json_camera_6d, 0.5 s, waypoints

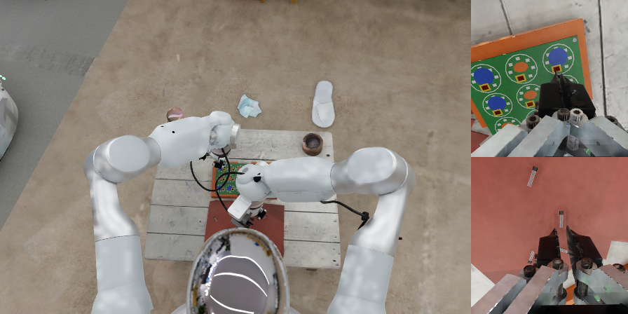R 51 206 1318, 0 47 88, -79 -54 29, 9. L -42 35 1386, 3 39 92, 27 -89 37, 3. Camera 1602, -1 -46 -89
{"right": {"position": [0.051, 0.206, 1.318], "rotation": [-0.611, 0.702, -0.367, -0.792, -0.539, 0.287], "gripper": 0.009}, "left": {"position": [-0.042, 0.035, 1.386], "rotation": [-0.962, -0.239, 0.131, 0.271, -0.890, 0.368], "gripper": 0.003}}

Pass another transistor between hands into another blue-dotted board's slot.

{"right": {"position": [0.051, 0.213, 1.331], "rotation": [-0.604, 0.705, -0.370, -0.797, -0.532, 0.286], "gripper": 0.010}, "left": {"position": [-0.041, 0.037, 1.389], "rotation": [-0.961, -0.245, 0.132, 0.277, -0.888, 0.366], "gripper": 0.000}}
